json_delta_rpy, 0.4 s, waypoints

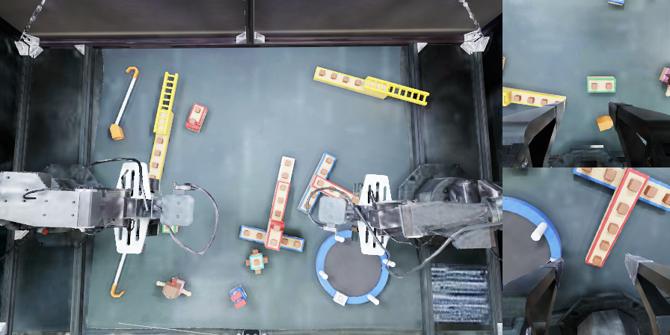R -14 -225 127, 5 11 -99, 99 -10 4, 59. L -3 182 204, 0 -17 -99, -100 1 -1, 43. Camera 0 -7 853, 11 1 -99, 0 -100 -1

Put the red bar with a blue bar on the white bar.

{"right": {"position": {"x": 12.3, "y": -43.4, "z": -51.8}, "rotation": {"roll": 0.8, "pitch": 1.0, "yaw": -19.0}, "grip": 0.96}, "left": {"position": {"x": -0.2, "y": 0.2, "z": -0.1}, "rotation": {"roll": -0.1, "pitch": 0.0, "yaw": 0.0}, "grip": 0.71}}
